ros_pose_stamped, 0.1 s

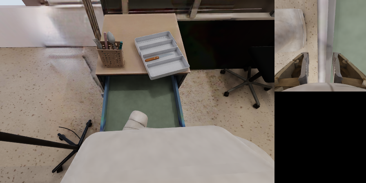R 279 25 655, -1 0 -100, 100 -3 -1, 47. Camera 171 29 1454, 46 -3 -89, -6 -100 0
pose: {position: {x: 0.2793, y: 0.0254, z: 0.6553}, orientation: {x: -0.719, y: -0.695, z: 0.004, w: 0.001}}
gripper: {position: 0.0474}

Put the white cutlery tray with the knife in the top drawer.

pose: {position: {x: 0.2984, y: 0.0182, z: 0.6946}, orientation: {x: -0.719, y: -0.695, z: 0.002, w: -0.008}}
gripper: {position: 0.0888}
